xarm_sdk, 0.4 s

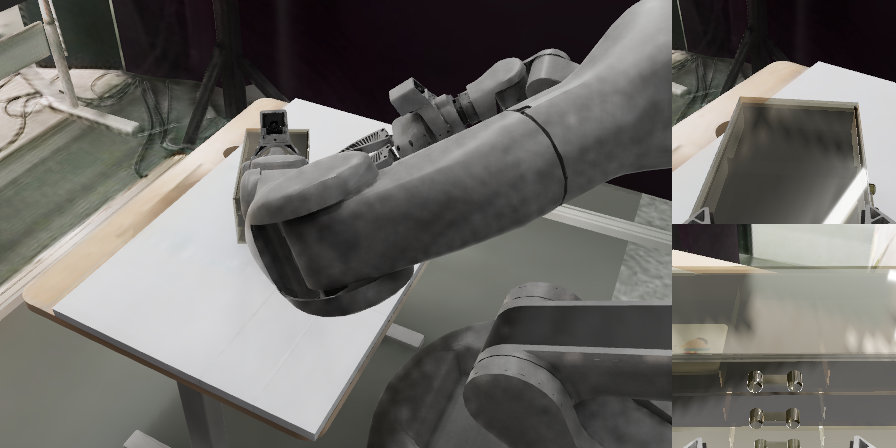R 528 -162 88, 75 40 -52, 48 -88 1, 68. L 587 -25 157, 50 -71 -50, -81 -58 0, 71. Camera 56 753 811, 36 -68 -64, -88 -48 1
right.set_servo_cartesian([527.6, -162.4, 87.9, 179.3, -58.5, 29.1])
right.set_gripper_position(484)
left.set_servo_cartesian([587.3, -24.9, 156.7, 179.8, -60.0, -54.3])
left.set_gripper_position(503)

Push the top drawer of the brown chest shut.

right.set_servo_cartesian([491.5, -179.0, 81.9, 180.0, -58.2, 28.7])
right.set_gripper_position(497)
left.set_servo_cartesian([562.3, 13.7, 169.3, 180.2, -58.0, -54.6])
left.set_gripper_position(508)
